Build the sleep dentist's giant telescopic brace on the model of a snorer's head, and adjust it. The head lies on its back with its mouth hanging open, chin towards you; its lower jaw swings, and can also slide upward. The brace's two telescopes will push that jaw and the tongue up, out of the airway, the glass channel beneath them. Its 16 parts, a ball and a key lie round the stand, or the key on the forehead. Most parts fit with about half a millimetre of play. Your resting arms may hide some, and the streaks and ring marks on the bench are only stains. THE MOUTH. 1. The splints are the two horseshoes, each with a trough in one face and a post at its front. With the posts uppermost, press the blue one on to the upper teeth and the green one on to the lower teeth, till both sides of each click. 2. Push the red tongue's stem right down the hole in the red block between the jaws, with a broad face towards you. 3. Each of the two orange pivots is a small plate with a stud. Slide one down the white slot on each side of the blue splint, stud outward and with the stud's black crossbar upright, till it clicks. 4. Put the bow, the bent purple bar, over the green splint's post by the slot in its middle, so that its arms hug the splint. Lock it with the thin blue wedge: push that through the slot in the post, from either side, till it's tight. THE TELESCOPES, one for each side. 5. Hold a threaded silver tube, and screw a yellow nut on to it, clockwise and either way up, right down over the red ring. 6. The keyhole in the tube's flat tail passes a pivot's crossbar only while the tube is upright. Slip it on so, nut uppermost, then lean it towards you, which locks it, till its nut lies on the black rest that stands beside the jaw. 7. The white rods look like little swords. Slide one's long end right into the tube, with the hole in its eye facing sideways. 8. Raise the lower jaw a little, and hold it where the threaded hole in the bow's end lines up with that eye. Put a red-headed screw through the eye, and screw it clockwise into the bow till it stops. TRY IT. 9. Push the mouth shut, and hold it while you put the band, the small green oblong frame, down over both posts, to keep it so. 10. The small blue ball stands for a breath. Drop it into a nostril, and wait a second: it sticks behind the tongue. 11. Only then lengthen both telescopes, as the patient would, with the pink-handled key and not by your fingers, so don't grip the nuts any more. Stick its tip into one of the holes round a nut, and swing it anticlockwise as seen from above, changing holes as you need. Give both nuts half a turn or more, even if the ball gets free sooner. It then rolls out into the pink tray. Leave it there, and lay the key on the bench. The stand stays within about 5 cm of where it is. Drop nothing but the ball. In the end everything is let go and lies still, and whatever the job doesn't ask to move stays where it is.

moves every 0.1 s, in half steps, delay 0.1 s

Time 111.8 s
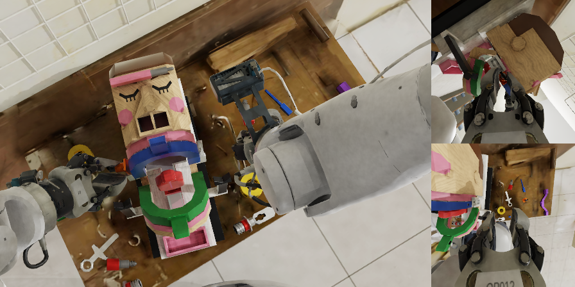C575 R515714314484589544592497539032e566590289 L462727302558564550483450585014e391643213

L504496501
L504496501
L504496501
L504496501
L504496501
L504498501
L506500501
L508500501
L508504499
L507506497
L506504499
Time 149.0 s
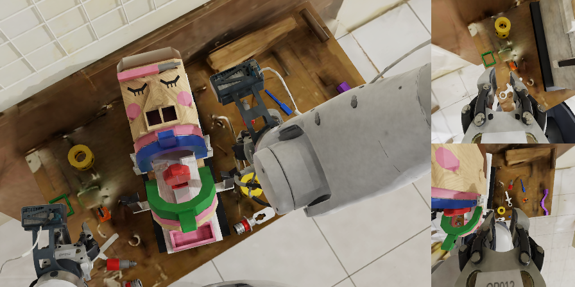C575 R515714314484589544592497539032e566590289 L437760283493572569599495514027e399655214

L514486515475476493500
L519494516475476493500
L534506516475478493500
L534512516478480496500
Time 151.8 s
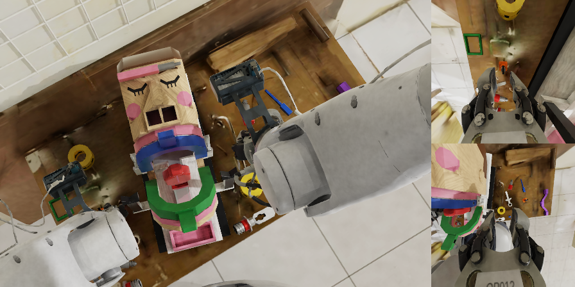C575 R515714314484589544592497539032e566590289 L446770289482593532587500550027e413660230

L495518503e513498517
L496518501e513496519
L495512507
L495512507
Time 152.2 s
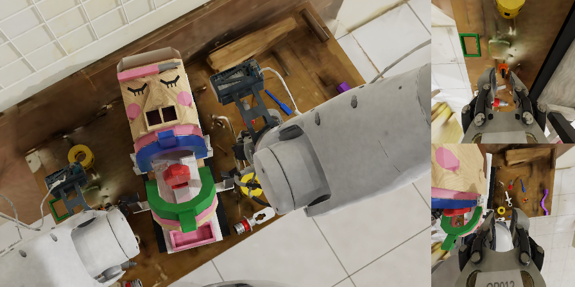C575 R515714314484589544592497539032e566590289 L446774290482593531587500550027e415660232

L495512505
L498508502
L498504500
hold
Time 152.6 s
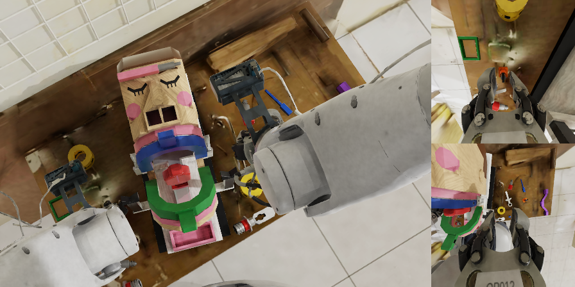C575 R515714314484589544592497539032e566590289 L446775291482593532587500550027e416660233

hold
L500502498500500500473
L500502498500500500472
L500502498500500500484
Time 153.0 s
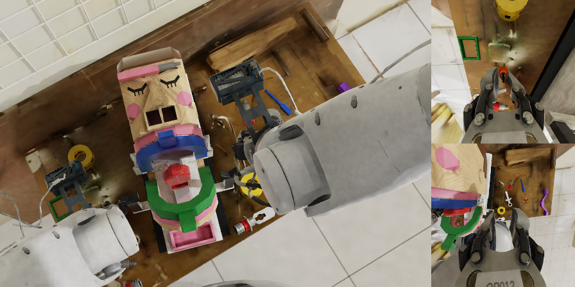C575 R515714314484589544592497539032e566590289 L446775291482593532587500550015e416660233

L500500500500500500488
L500500498500500500488
L500500498500500500488
hold
L498500500
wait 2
L504468491
L510436481498498498490
L516428491495490485490
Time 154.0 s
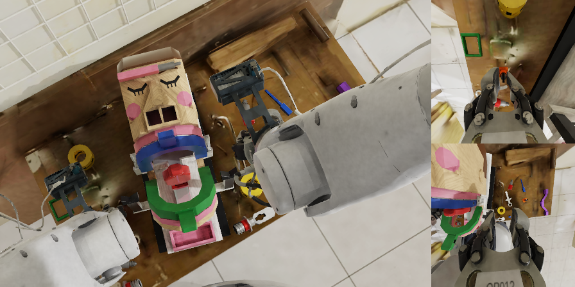C575 R515714314484589544592497539032e566590289 L446772288481593531587501550013e414659232

L514438503493482474490
L506454511491480470490
L503466515489480470490e473464503
L501470516489480472490e478466508
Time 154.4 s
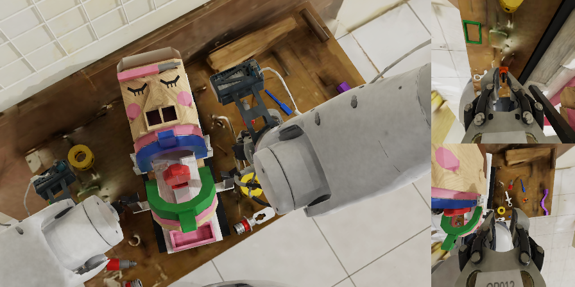C575 R515714314484589544592497539032e566590289 L450762287496597522579490560013e406653230

L496472520491480474490
L495476513489480472490
L497474516489478472490
L497472518489478472490
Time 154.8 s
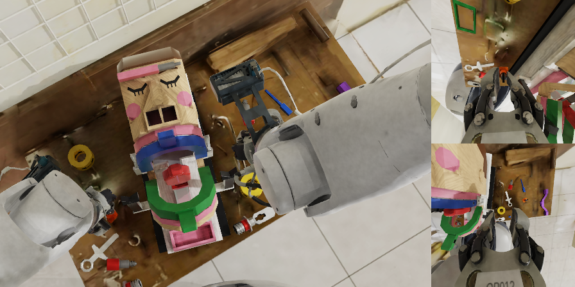C575 R515714314484589544592497539032e566590289 L451757288514598514567480571013e402648230

L499472518489480472490
L497472518491478472490
L497472518491478472490
L497472514489478472490e492490499
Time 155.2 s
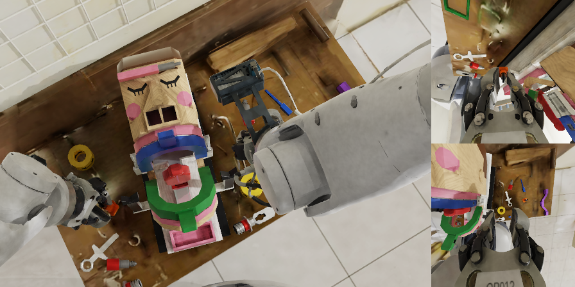C575 R515714314484589544592497539032e566590289 L452752290533594509551474582013e400647228

L499474514487478471490
L495472515489480472490
L497472516489480472490
L497470514489478472490
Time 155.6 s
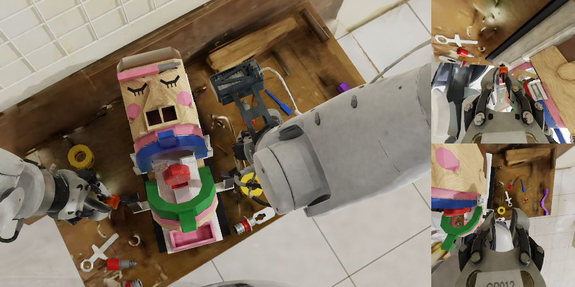C575 R515714314484589544592497539032e566590289 L454746292552585506533473591013e399646228

L500470512489478472490
L500470512487480471490
L500470512487480471490
L501468514489478472490
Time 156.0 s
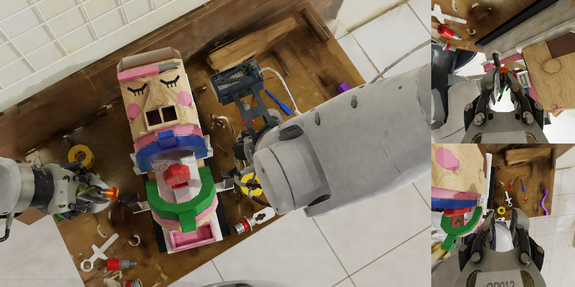C575 R515714314484589544592497539032e566590289 L455740294568573508514477596013e399647227

L506466513487480471490
L506466513487480471490
L505464517489478472490
L511460516487480469490
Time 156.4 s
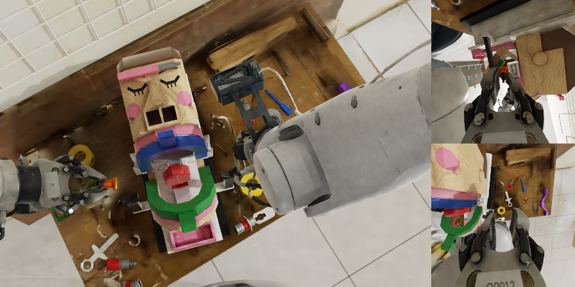C575 R515714314484589544592497539032e566590289 L456733296580558512496485599013e399648226

L513458519487480469490
L523452529489480472490
L535446533489480472490
L528468523493488480490
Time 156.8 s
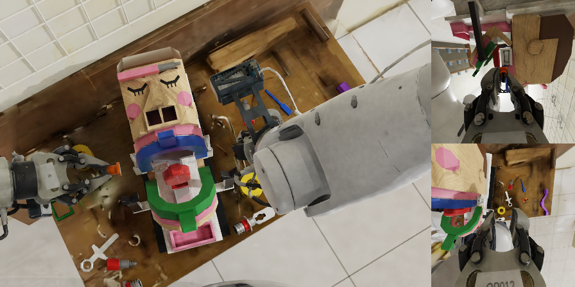C575 R515714314484589544592497539032e566590289 L460724300589542520479497598013e400650225

L519494510499498494490e505494515
L511508506e505490519
L509508504
L509506504500498498490
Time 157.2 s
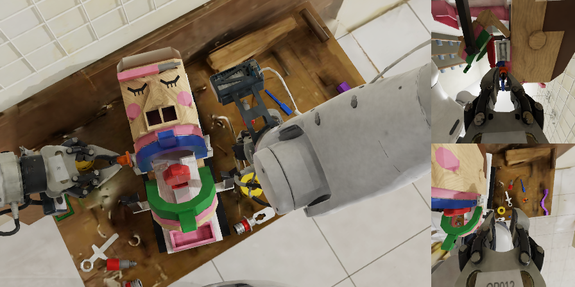C575 R515714314484589544592497539032e566590289 L464723302590537522476499597013e401650226

L507504505
L504504503
Le501494508
Le499492508
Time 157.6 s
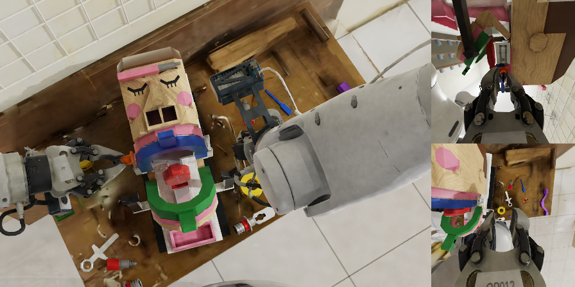C575 R515714314484589544592497539032e566590289 L465723303590536523475500597013e402651227

hold
hold
hold
L499498504
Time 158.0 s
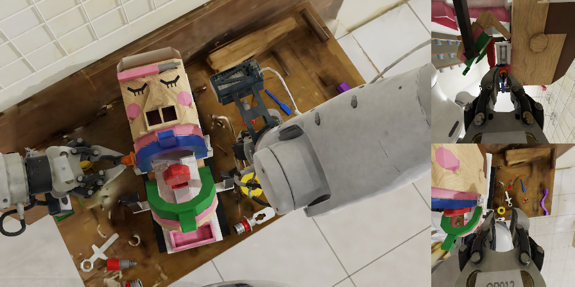C575 R515714314484589544592497539032e566590289 L465724303590536523476500597013e402650228

hold
hold
hold
L500504500499500506490
L500512500498500512490
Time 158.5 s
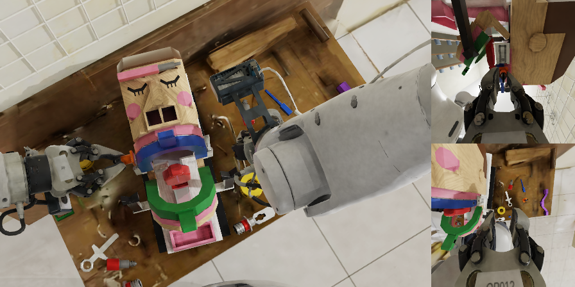C575 R515714314484589544592497539032e566590289 L465724303590538523475500597013e402650228

L500512500501500508490
L498510500
L498508500
L500508498
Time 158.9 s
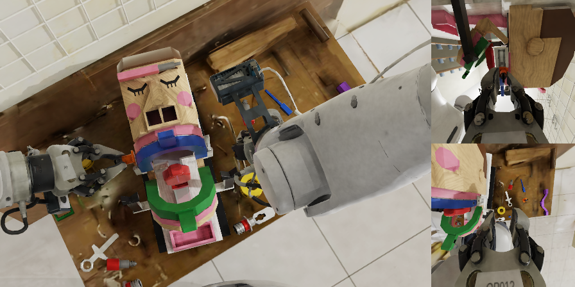C575 R515714314484589544592497539032e566590289 L465726304588541523475498597013e402650228

L500508498e504494513
L498508498e502492513
L499508496
hold
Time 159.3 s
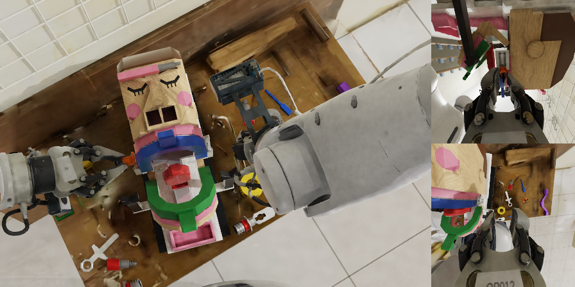C575 R515714314484589544592497539032e566590289 L465727303588541523475498597013e402649229

L500502498
L502502498
L502502500
L500506500
L500510500
L500508500e506496511
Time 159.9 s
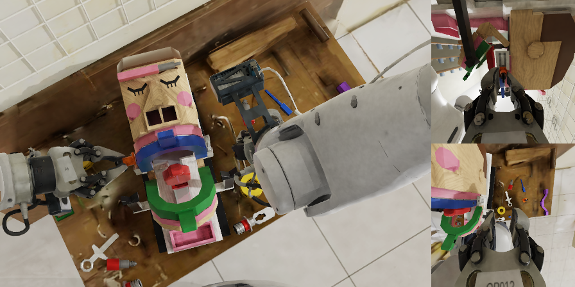C575 R515714314484589544592497539032e566590289 L465727303589540523475499597013e403649230

L500508500e502494509
hold
hold
hold
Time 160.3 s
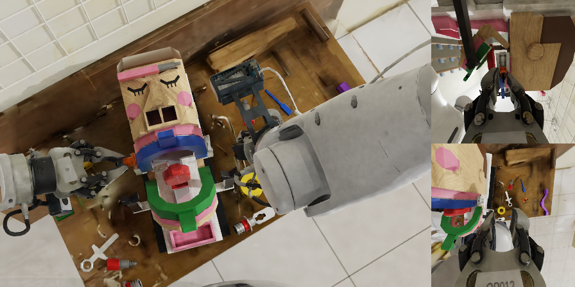C575 R515714314484589544592497539032e566590289 L465728303588541523475499597013e403649231

hold
L500508500
L498512500498500502490
L498514500
L498510500
L500506500
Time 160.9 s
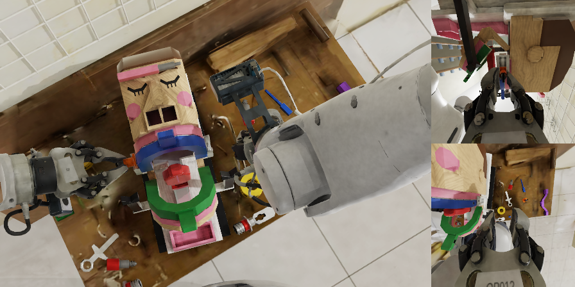C575 R515714314484589544592497539032e566590289 L465729303588541523475500597013e404649231

L500504500
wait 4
L500512500
L498518500
L498520500
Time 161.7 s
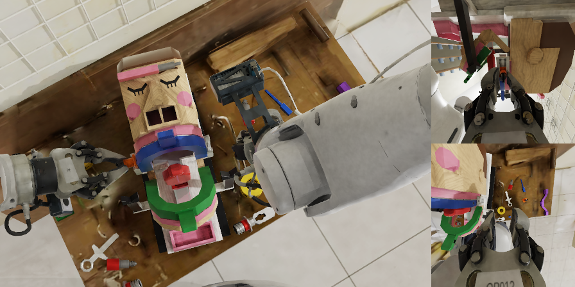C575 R515714314484589544592497539032e566590289 L465730303588541523475500597013e405650232

L500518500
L500514500
L498512500
L498514500
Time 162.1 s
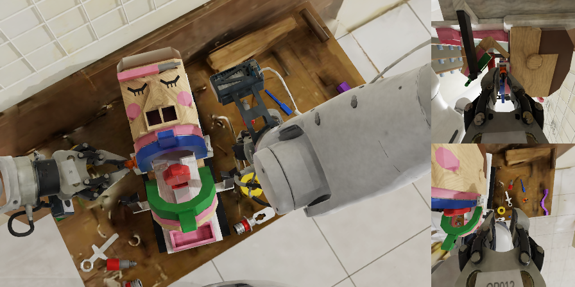C575 R515714314484589544592497539032e566590289 L465733303588541523475499597013e407651233

L500514500
L500508500
hold
hold
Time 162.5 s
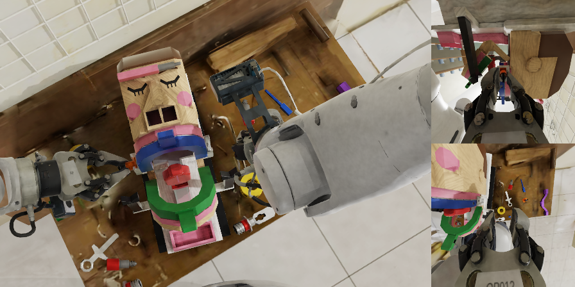C575 R515714314484589544592497539032e566590289 L465735303588541523475499597013e408653233

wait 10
L498504500
L498506500
L498506500
L498506500
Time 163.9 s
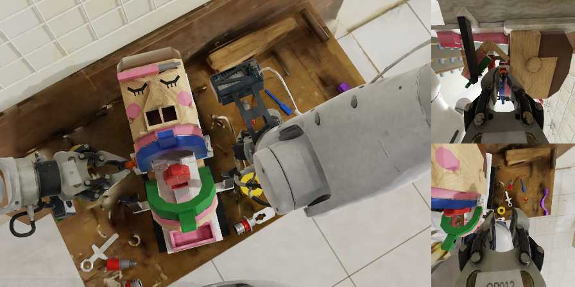C575 R515714314484589544592497539032e566590289 L465735303588541523475500597013e409653233

L498506500
L498506500
L498506500
L498506500
L498506500
L498506500
L498506500
L498506500
L498506500
L498506500
L498506500
L498506500502500500516
L498506500502500500516
L498504498500500502512
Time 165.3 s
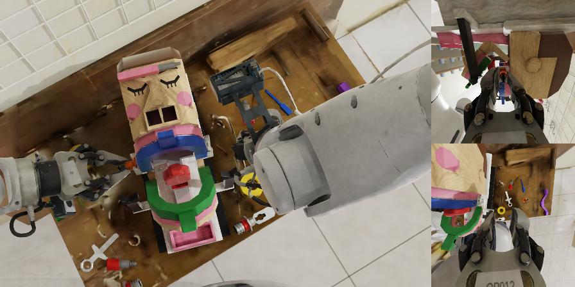C575 R515714314484589544592497539032e566590289 L465736303588541523475499597020e409653234

L501500496
hold
L496498499
L496498499
